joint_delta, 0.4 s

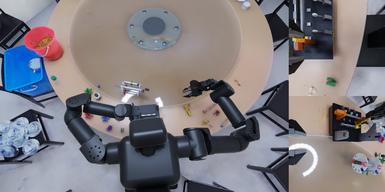R joints 7 -72 -1 -110 -23 12 74, 359 -311 224, 1 65 -76, 100 0 1, 27. L joints -86 41 -116 -140 -25 14 -76, 211 61 151, 0 -1 -100, 0 100 -1, 42. Camera 10 4 1258, 33 -1 -94, -9 -100 -2

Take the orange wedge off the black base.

R500500500500500500500501 L508494491511490500507502
